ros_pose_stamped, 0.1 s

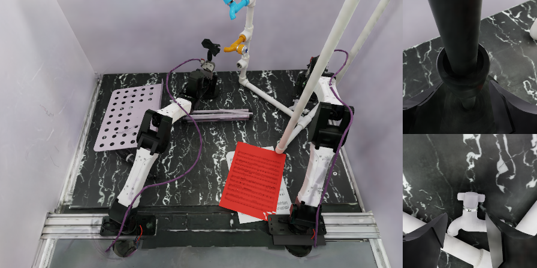R 552 -418 55, 53 -8 -84, -29 -95 -9, 49. L 654 -7 57, 86 -43 -27, -44 -90 -1, 52. Camera -177 19 949, 52 2 -86, 0 -100 -2
right_pose: {position: {x: 0.5521, y: -0.4178, z: 0.0548}, orientation: {x: -0.948, y: 0.153, z: -0.279, w: 0.004}}
right_gripper: {position: 0.0494}
left_pose: {position: {x: 0.6536, y: -0.0073, z: 0.0569}, orientation: {x: 0.774, y: -0.186, z: 0.590, w: 0.133}}
left_gripper: {position: 0.0519}

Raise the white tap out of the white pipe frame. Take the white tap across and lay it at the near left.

right_pose: {position: {x: 0.5520, y: -0.4194, z: 0.0356}, orientation: {x: -0.948, y: 0.153, z: -0.278, w: 0.004}}
right_gripper: {position: 0.0503}
left_pose: {position: {x: 0.6536, y: -0.0045, z: 0.0493}, orientation: {x: 0.780, y: -0.184, z: 0.584, w: 0.129}}
left_gripper: {position: 0.0671}
